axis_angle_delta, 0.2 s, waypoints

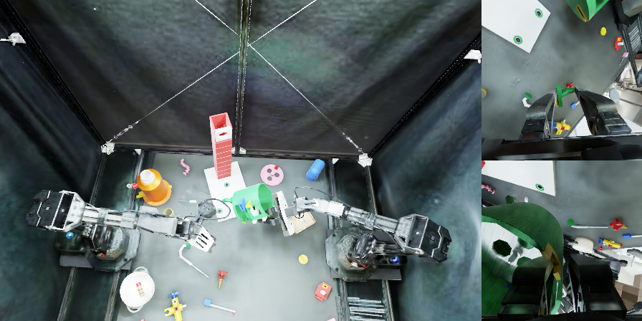R 81 -91 183, -8 80 -59, -89 -33 -32, 3. L -4 80 167, 2 -49 -87, -56 -73 39, 35. Camera -207 7 1226, 44 -2 -90, 4 -100 4

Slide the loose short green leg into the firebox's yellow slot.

right position: 0.2 -0.1 -0.5; rotation: -0.94 -0.09 -0.34 1.0; gripper: 0.0
left position: -0.3 -0.3 -0.5; rotation: -0.06 -0.50 -0.86 28.2; gripper: 0.0
